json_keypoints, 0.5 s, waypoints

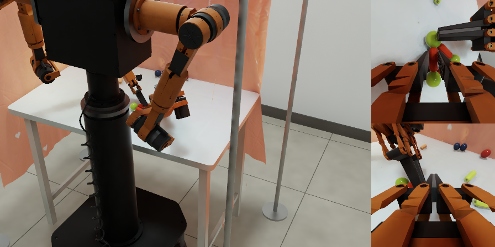R 404 67 51, 53 67 -51, 79 -62 1, 0. L 385 102 27, -12 -62 -78, -61 -57 55, 17. Camera -1054 -867 1056, 74 39 -55, 47 -88 0
{"right": {"points": [339.5, -13.5, 112.0, 395.7, 73.5, 50.6, 411.4, 61.2, 50.8]}, "left": {"points": [399.0, 176.9, 120.3, 373.9, 91.7, 37.4, 396.4, 113.1, 16.9]}}

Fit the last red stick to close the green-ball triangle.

{"right": {"points": [339.5, -13.3, 113.0, 394.4, 73.5, 50.0, 410.2, 61.2, 50.0]}, "left": {"points": [398.5, 179.9, 121.4, 374.9, 96.0, 37.4, 394.3, 114.5, 19.6]}}
